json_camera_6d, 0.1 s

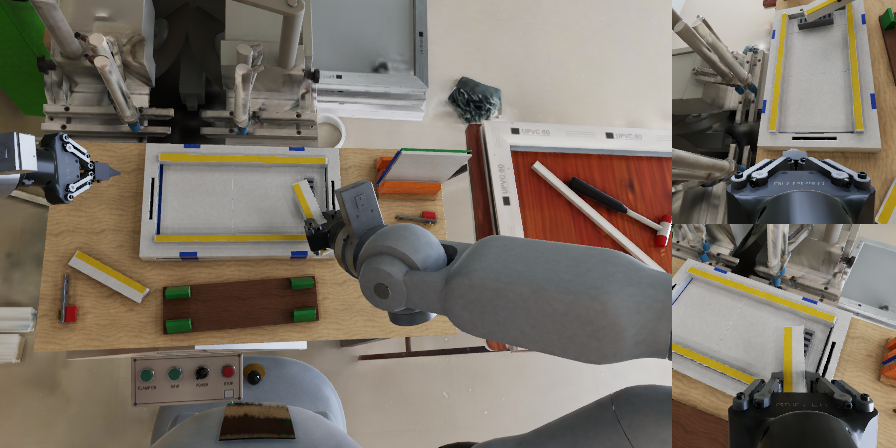R -32 -10 822, -34 -21 92, 90 -36 25, 26. L -329 -76 763, 33 -4 94, 7 100 1, 0. Camera 1068, 16 -27 -95
{"right": {"position": [-0.032, -0.010, 0.822], "rotation": [-0.275, -0.911, -0.307, 0.899, -0.357, 0.255], "gripper": 0.026}, "left": {"position": [-0.329, -0.076, 0.763], "rotation": [0.942, -0.066, -0.329, 0.074, 0.997, 0.012], "gripper": 0.000}}

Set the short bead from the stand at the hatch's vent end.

{"right": {"position": [-0.022, -0.028, 0.825], "rotation": [-0.154, -0.946, -0.284, 0.950, -0.221, 0.221], "gripper": 0.000}, "left": {"position": [-0.329, -0.076, 0.763], "rotation": [0.942, -0.067, -0.329, 0.075, 0.997, 0.012], "gripper": 0.000}}
